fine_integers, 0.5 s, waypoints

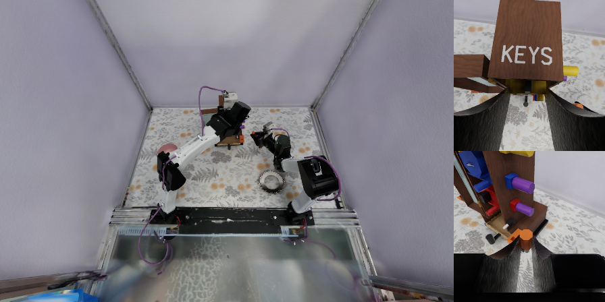R 406 -124 160, 76 65 0, 65 -76 -1, 17. L 419 7 282, 90 10 -42, 12 -99 2, 52. Camera -173 -1 957, 51 2 -86, 1 -100 -2
40614,-12418,15962,-18132,-6636,-18058,1660,41903,742,28160,-26073,-1696,-16620,5212

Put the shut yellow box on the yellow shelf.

40599,-12426,15941,-18130,-6634,-18068,0,41723,724,27172,-26219,-1392,-16210,6714
